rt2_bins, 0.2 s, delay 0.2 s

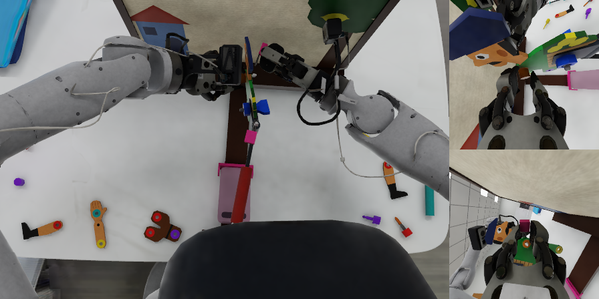R 534 -49 272, 53 85 2, 25 -13 -96, 19. L 482 10 256, 15 -80 -58, -96 1 -27, 21. Camera 193 31 1072, 17 0 -99, 1 -100 0

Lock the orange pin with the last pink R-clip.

0 128 128 128 128 128 128 255 128 128 128 127 128 129 255
